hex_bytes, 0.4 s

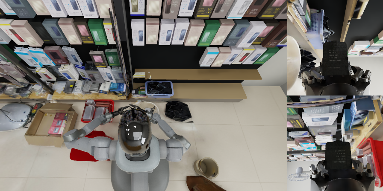R -136 1253 558, -90 -1 44, -1 100 -1, 72. L -146 1253 535, 92 1 40, 1 -100 0, 88. Camera 1587, 0 88 48, 100 0 0

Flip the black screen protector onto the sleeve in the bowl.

8B48416A568382A78B52185C8516AF7F67FC7FE169
